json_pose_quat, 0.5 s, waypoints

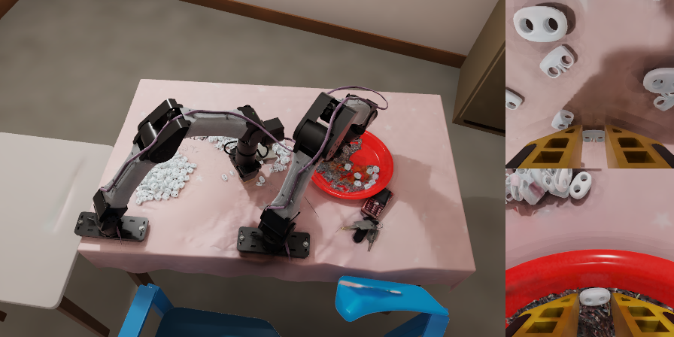R 310 -349 24, 10 43 -90, 97 -24 -1, 24. L 211 -121 11, -6 9 -99, -82 -57 0, 16. Camera -462 -222 1162, 52 6 -85, 10 -99 0
{"right": {"position": [0.310, -0.349, 0.024], "rotation": [0.143, -0.768, -0.599, -0.176], "gripper": 0.024}, "left": {"position": [0.211, -0.121, 0.011], "rotation": [0.025, -0.886, 0.462, 0.047], "gripper": 0.016}}

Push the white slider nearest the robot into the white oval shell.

{"right": {"position": [0.288, -0.300, 0.066], "rotation": [0.133, -0.717, -0.675, -0.113], "gripper": 0.028}, "left": {"position": [0.225, -0.103, 0.062], "rotation": [-0.091, -0.888, 0.451, 0.013], "gripper": 0.011}}
